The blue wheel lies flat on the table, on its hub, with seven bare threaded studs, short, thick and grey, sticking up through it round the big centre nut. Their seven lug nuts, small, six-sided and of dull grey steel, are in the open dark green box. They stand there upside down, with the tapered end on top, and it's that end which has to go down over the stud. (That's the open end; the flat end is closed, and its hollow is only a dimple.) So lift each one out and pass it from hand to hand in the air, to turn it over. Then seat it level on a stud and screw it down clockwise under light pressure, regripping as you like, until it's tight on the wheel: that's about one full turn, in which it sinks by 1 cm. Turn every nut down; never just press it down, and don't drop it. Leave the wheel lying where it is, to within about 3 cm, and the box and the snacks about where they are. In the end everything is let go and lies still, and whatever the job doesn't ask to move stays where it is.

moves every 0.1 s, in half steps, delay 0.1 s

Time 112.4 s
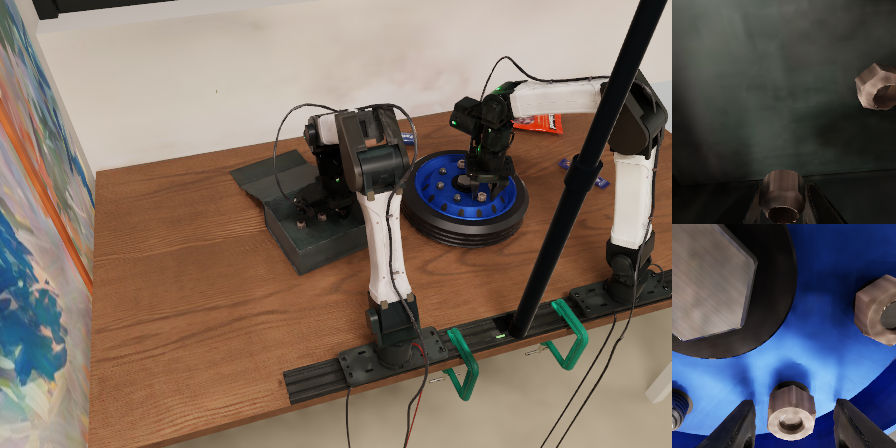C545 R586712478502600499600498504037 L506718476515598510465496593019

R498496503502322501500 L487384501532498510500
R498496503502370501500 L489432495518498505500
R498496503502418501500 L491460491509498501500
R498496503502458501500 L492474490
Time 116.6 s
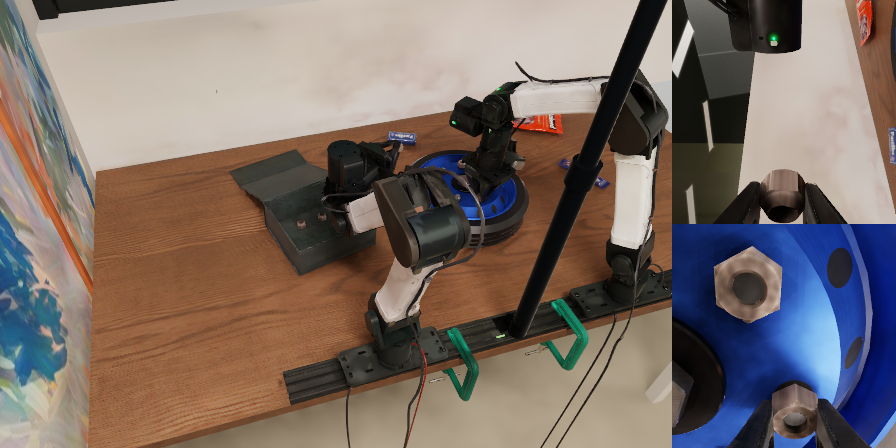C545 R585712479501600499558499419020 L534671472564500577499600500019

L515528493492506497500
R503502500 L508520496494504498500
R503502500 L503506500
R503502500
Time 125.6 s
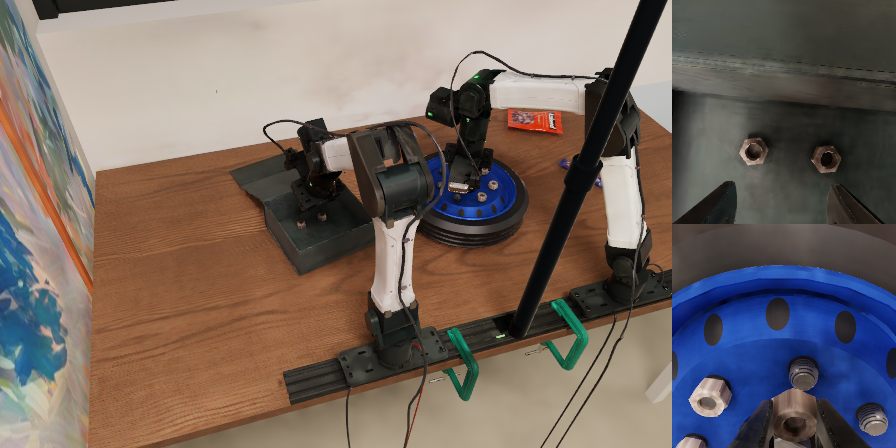C545 R575705479502600497403502526020 L487715476477588541582495557041

R492490504 L477550491484484499500
R492490504 L482524490489490502500
R492490504 L485512490493492503500
R493492503 L486506488493494503500
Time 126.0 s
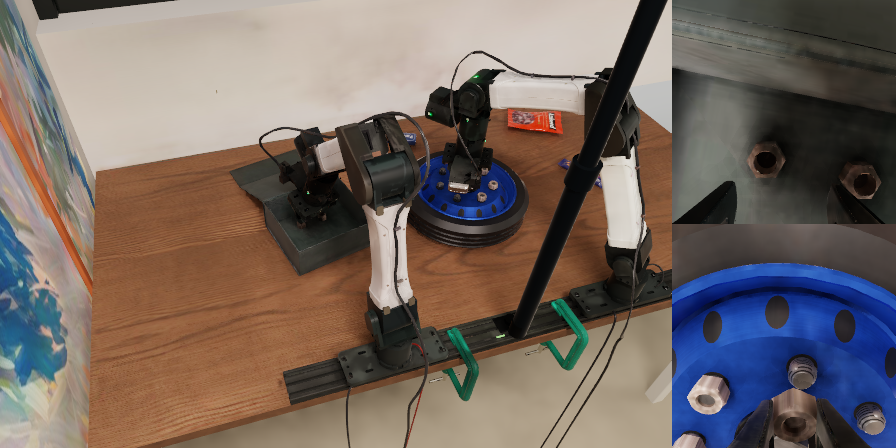C545 R575705479502600498403502524020 L485723477476591533577497564041

R496496502 L489506488493496503500
L489506488493496503500
L490508486493496503500
L492506487494496501500
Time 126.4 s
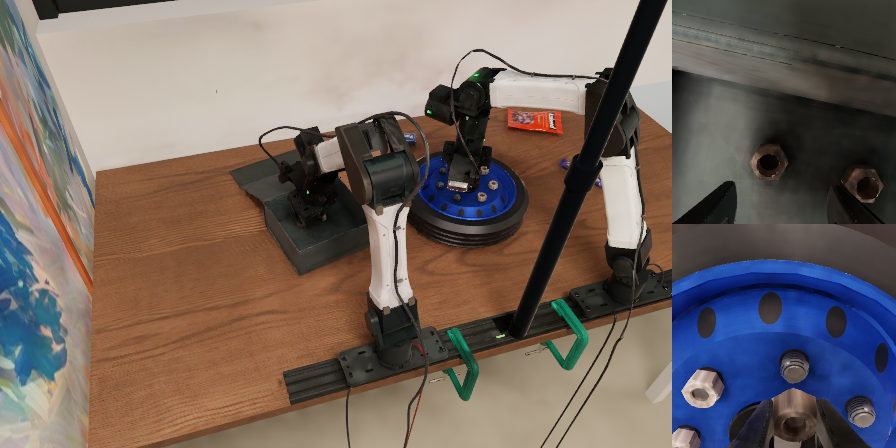C545 R574704479501600499403501524020 L485723476475591532576498565041

L494504491
L496502495
hold
hold
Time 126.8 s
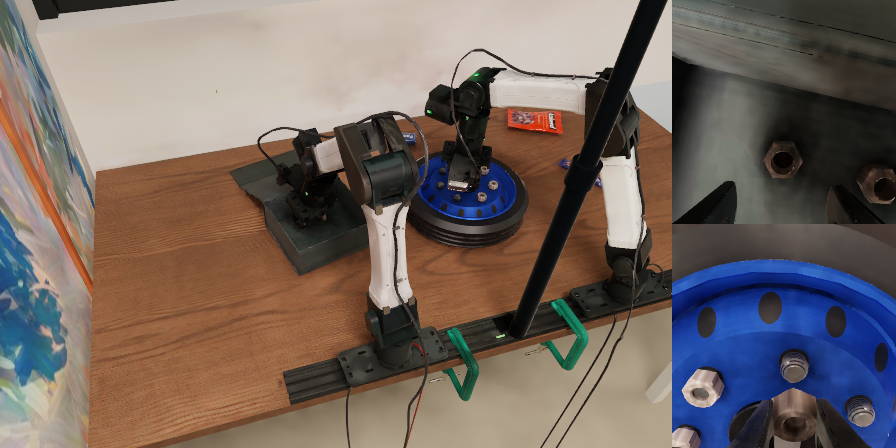C545 R574704479501600499403501524020 L484723475474592530575500566041

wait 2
R502514497 L495510511
R503526495 L489522519
R506536495 L490530518
R509540491 L491530513
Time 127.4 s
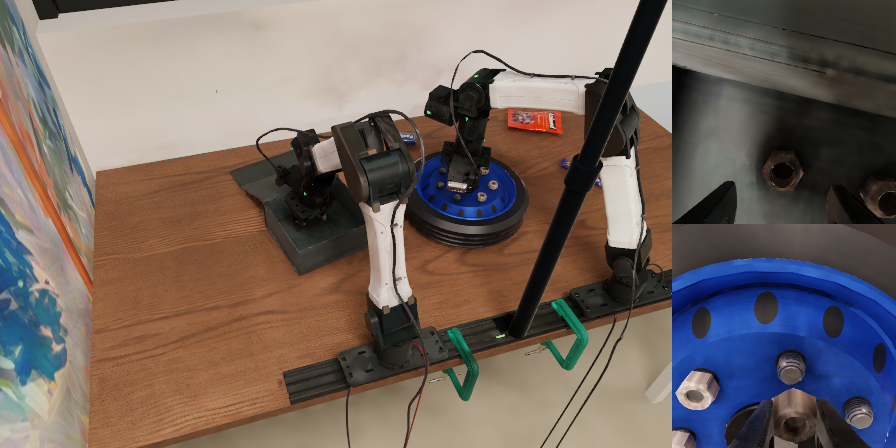C545 R574705480500600500403500524020 L483726476475592528575500566041

R509536491 L494518513
R509532491 L496512509
R511530491 L499508504
R511528491 L500506503
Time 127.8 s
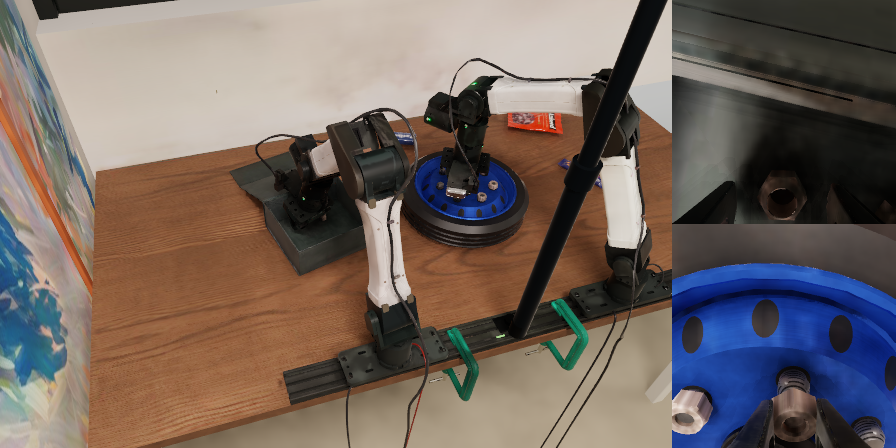C545 R574709479500600500403500523020 L482729477474593528575500566041

R511524491495546497500 L502506501
R512524489495592497500 L504506498
R513522492494632498500 L504508498
R513522492494652498500 L504508498
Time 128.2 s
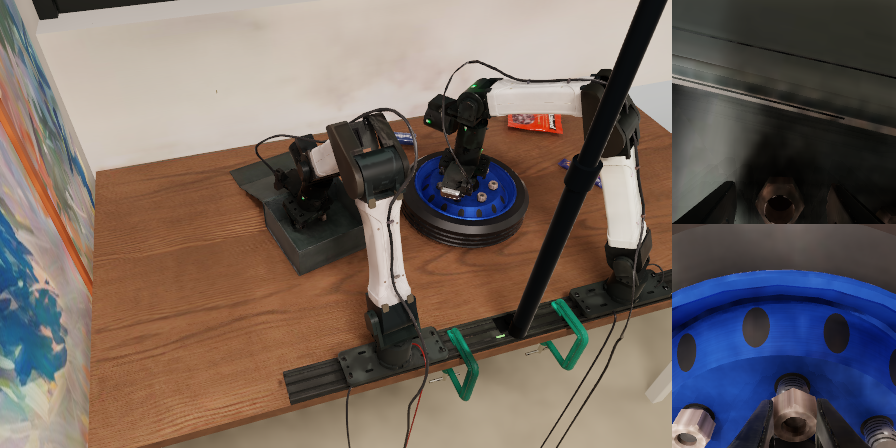C545 R574710479500600500410500543020 L482729478474592529575500567041

R512522494494662498500 L504508498
R511522495494666498500 L504508498
R511522495494670498500 L505508493
R511520495494670498500 L506510492
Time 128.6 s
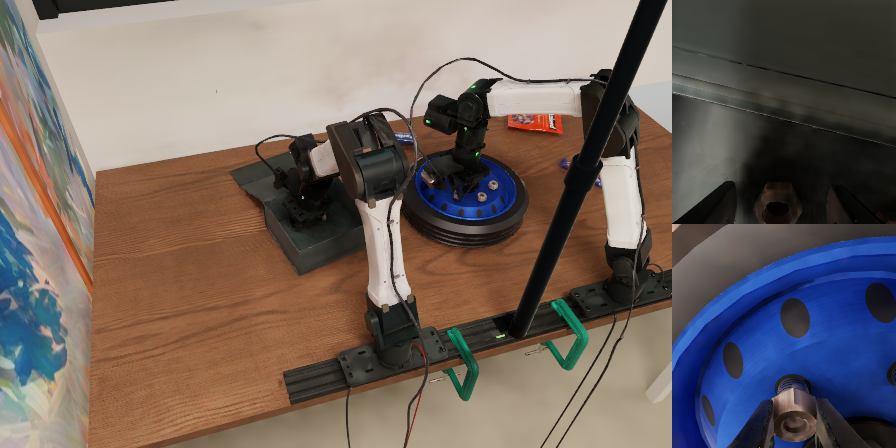C545 R574710478499600500463499593020 L481729478474592530575500567041

R511520498494670498500 L506508492
R511518498494670498500 L505506496
R510518497494672498500 L504502498
R510516497494672498500
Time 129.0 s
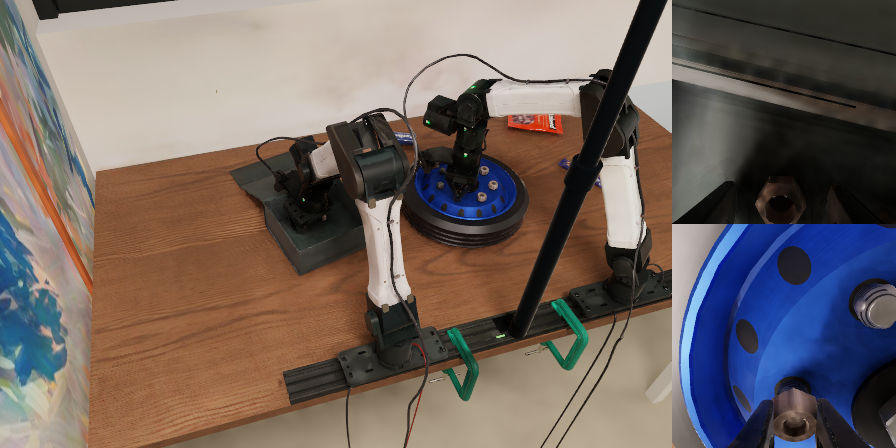C545 R573710478500600501539499592020 L482730477474592529575500567041

R510516497496672499500
R508514499496672499500
R510514497496672499500
R510514497496672499500
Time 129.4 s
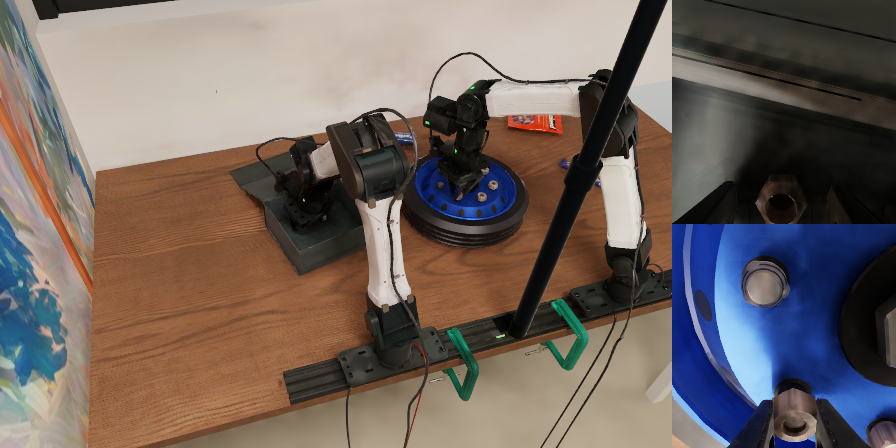C545 R572711478501600502593499536020 L482730477474592529575500567041

R510512497496672499500
R508510496496670499500
R507506497497670500500
R504504498497672500500
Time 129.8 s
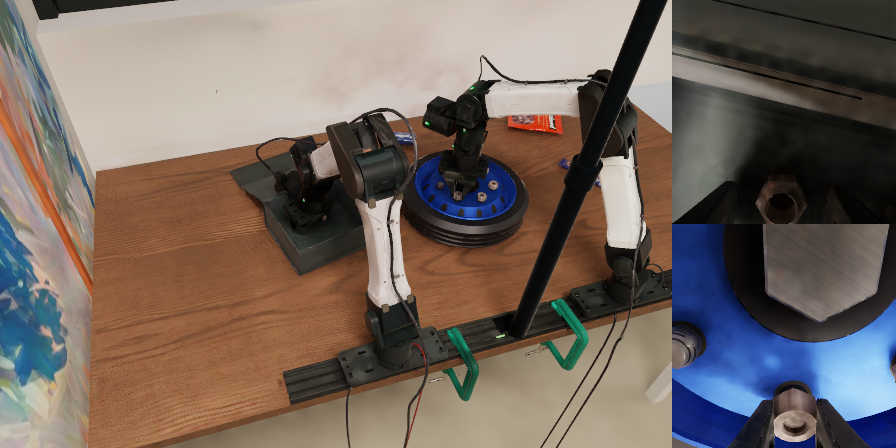C545 R572711479502600501591499459020 L482730477474592529575500566041

R504504498497626500500
R504502501497580500500
R504502501497544500500
R503502500497526500500
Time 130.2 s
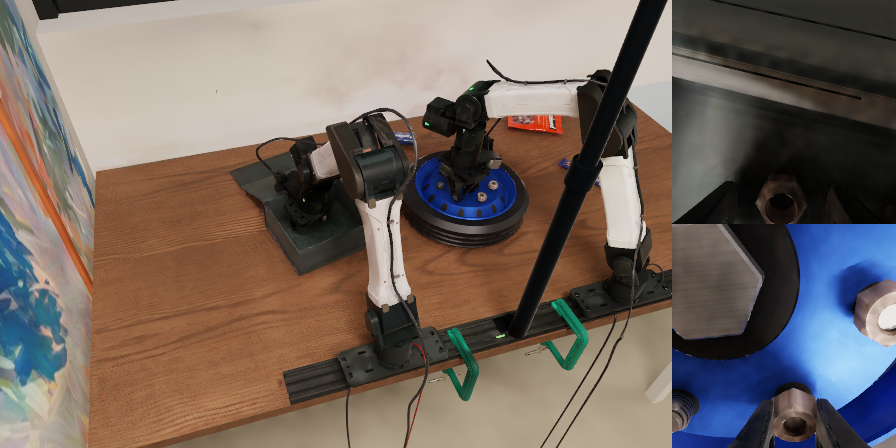C545 R572711480502600501555499417020 L482730477474592529575500566041

R503502500497516500500
R503502500497512500500
R503502500497508500500
R504502501
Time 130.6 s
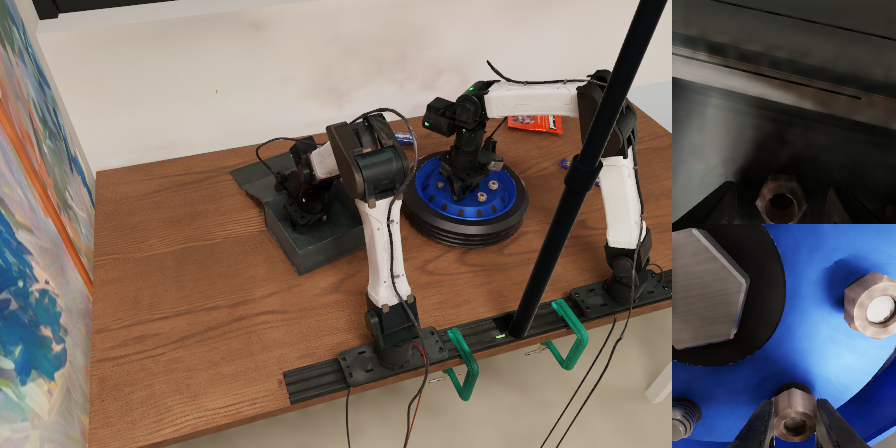C545 R572711480503600501549499413020 L482730477474592529575500566041

R504502501
R504502501
R504502501
hold
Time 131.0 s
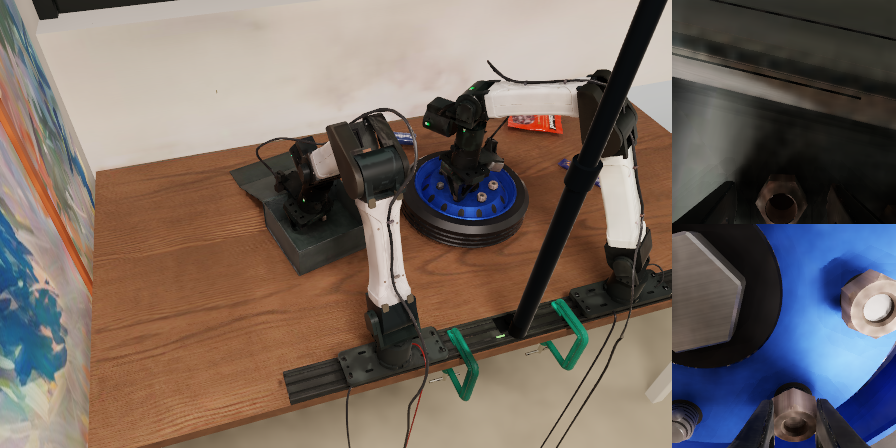C545 R572711480502600500547499412020 L482730477474592529575500566041

hold
hold
hold
R503500500501498498518 L499498502502500501471
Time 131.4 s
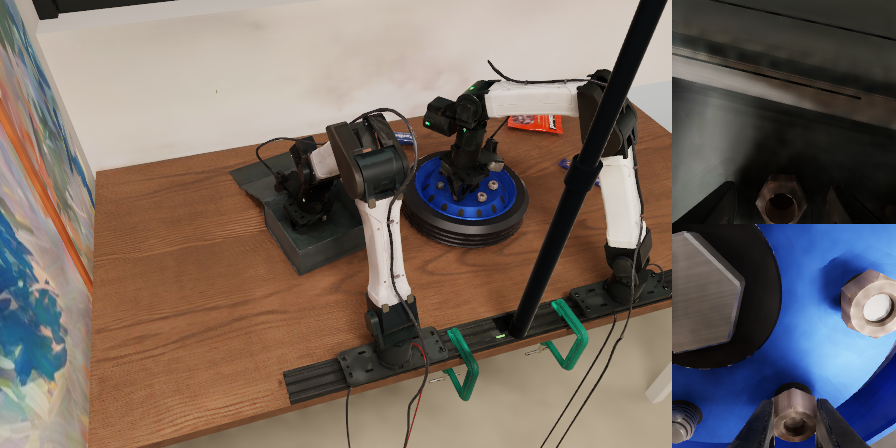C545 R572711480502600500547499412020 L482730477474592529575500566041

R503500500501498498518 L499498502502500501471
R500498500500450500511 L500498500500500500486
R496498499502402501500 L499498502500500500494
R496498499502364501500 L501486498502500501494
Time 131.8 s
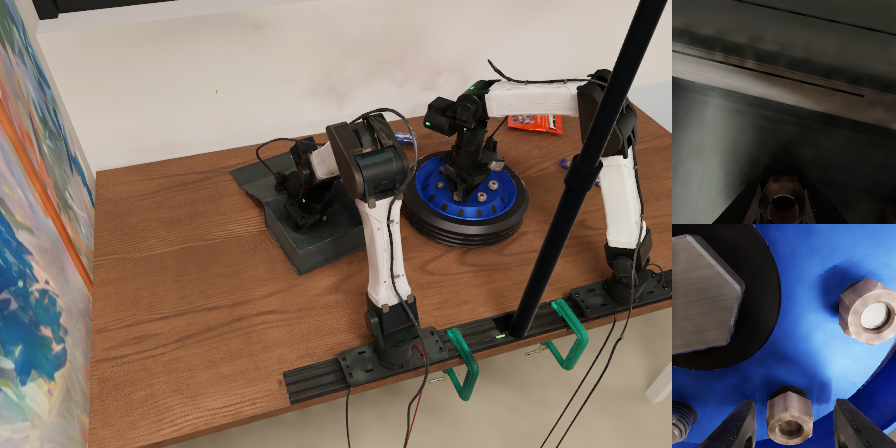C545 R573711479502600499555498417037 L482730477474592529575500566020

R494498501502344501500 L502472497502500501493
R494498501502334501500 L507432493507500505490
R494498501502328501500 L510390490514500508504
R494498501502326501500 L505358496528500512500
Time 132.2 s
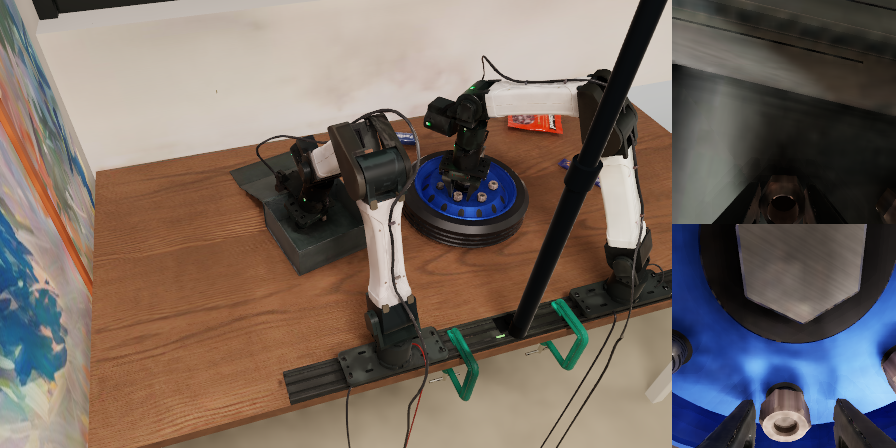C545 R573711479502600499596498473037 L483726476474592529575500566020

R494498501502324501500 L503352500534500514500
R493498500502324501500 L504386498528500512490
R493498500502324501500 L505418496520500509490
R493498500502372501500 L506460495509500504504
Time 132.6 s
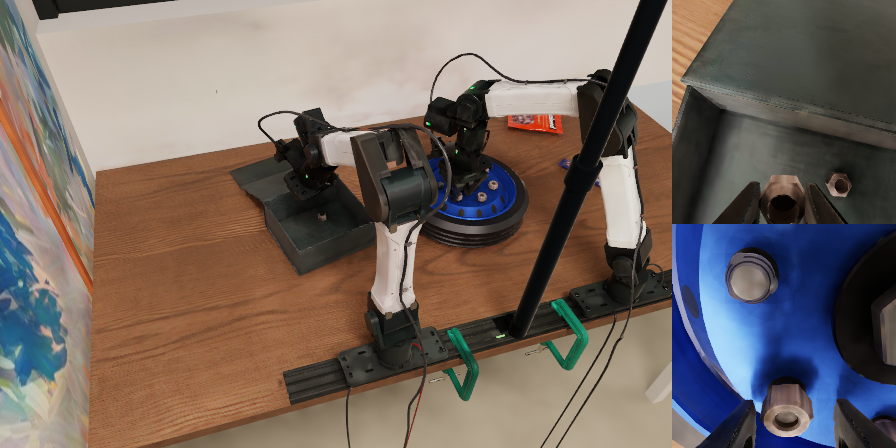C545 R573711478501600499585499553037 L482704476467583545575494566020

R493498500502420501500 L505482496
R493498500502458501500 L505492496
R493498500502476501500 L505494496500500500490
R493498500502488501500 L505494496
